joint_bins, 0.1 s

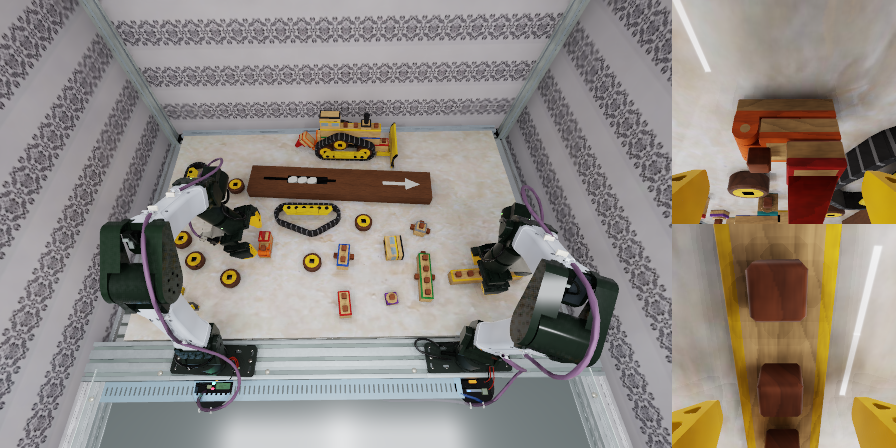R joints -22 82 43 -51 -1 65, 200 -380 28, 1 0 -100, -100 -8 -1, 65. L joints 2 99 66 -56 27 -88, 300 229 64, -1 -44 -90, 100 -4 1, 77. Camera -102 2 848, 49 1 -87, -1 -100 -1

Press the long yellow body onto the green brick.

128 128 128 128 128 128 180 128 128 128 128 128 128 212
